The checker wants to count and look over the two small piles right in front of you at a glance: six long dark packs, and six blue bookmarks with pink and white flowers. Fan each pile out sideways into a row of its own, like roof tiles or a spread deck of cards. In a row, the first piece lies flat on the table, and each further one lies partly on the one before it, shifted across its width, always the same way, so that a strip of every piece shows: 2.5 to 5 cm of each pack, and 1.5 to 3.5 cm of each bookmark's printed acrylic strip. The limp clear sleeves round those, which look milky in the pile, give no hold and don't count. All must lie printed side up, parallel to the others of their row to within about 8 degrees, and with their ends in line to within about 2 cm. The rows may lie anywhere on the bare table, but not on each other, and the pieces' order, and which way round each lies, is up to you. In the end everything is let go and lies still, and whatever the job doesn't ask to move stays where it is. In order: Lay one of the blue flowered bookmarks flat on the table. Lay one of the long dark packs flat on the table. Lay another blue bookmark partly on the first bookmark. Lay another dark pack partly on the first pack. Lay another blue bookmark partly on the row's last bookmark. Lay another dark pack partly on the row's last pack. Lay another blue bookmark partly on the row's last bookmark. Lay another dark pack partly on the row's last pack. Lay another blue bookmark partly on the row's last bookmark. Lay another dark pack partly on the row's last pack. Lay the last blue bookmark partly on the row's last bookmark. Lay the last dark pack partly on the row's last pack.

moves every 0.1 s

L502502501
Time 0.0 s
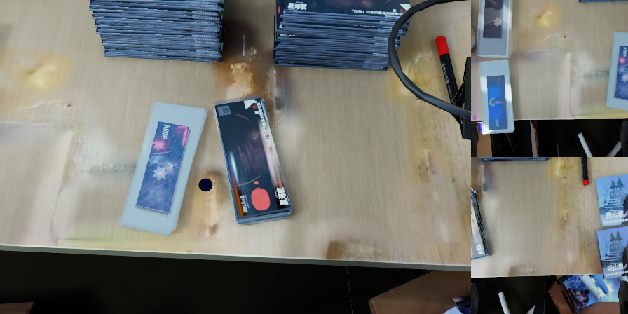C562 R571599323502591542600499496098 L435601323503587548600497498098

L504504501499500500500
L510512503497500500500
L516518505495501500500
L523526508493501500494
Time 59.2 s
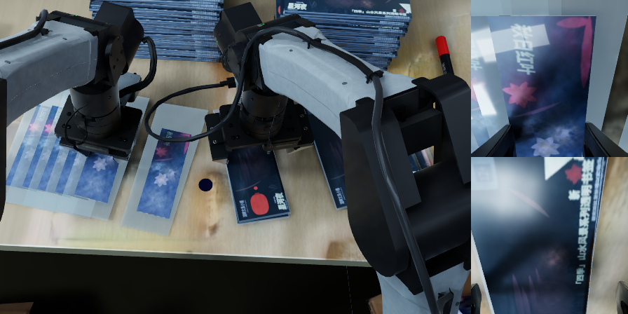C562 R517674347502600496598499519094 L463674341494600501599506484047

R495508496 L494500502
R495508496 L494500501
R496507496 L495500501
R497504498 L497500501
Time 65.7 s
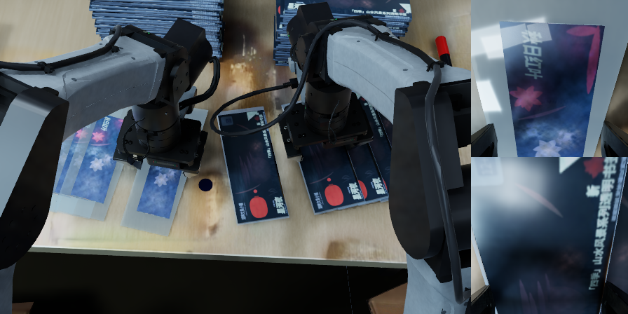C562 R543676350516599495597486519074 L486675337503600499599497486071

R499499502
R499499502
R499499502
R499499502501500501515 L500500500500500500470
R499499502501500501515 L500500500500500500470
R499500502501500501510 L500500500500500500485
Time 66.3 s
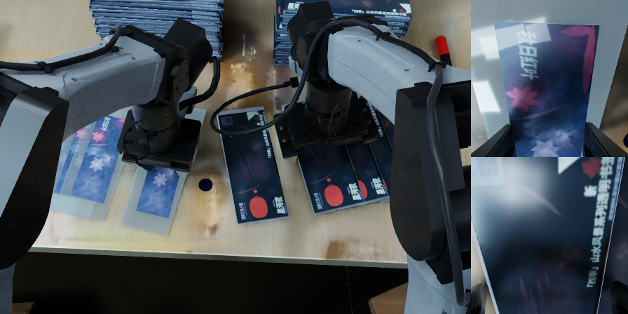C562 R543675350516599495597486519088 L486675337503600499599497486047

R499501502 L500500500500500500495
R499501501 L500500500500500500495
L500500500500500500495
L500500500500500500505
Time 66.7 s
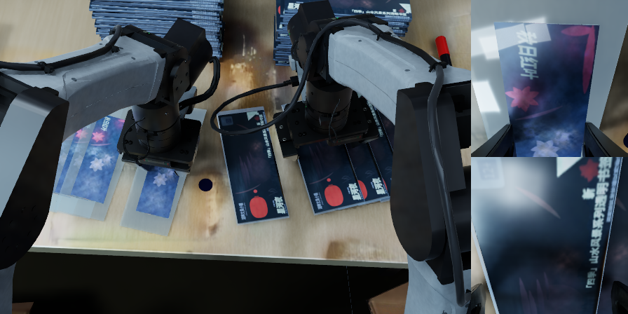C562 R543675351515599496597486518088 L486675337503600499599497486047

hold
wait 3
L500492500
L500484500
L494469502500500501500
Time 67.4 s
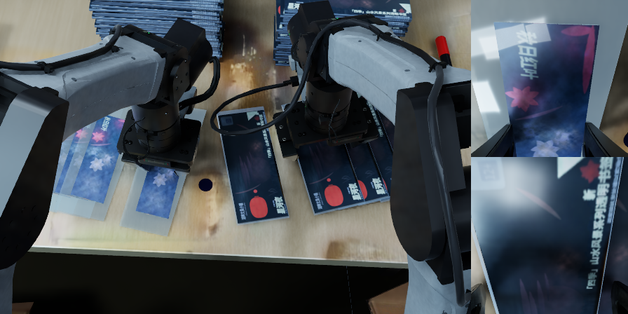C562 R543675351515599496597486518088 L485675336503600498599497486047

L488456503
L475459509503499504500
L462468511504498506500
L457480511503498508500
